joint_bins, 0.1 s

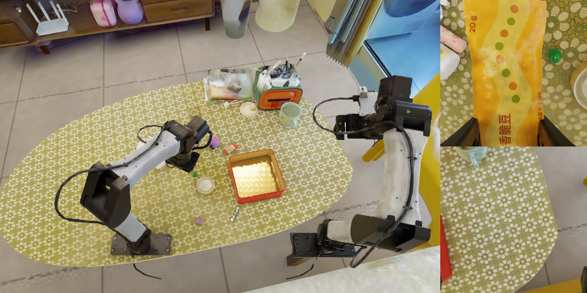R joints -12 77 97 -84 -5 -11, 276 -355 306, 45 -1 -89, 0 -100 1, 98. L joints -35 92 72 -69 -13 -13, 254 178 122, 14 17 -98, -36 -91 -21, 42. Camera -154 30 977, 49 1 -87, 0 -100 -1

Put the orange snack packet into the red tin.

128 128 128 128 128 128 255 113 141 141 125 125 103 105
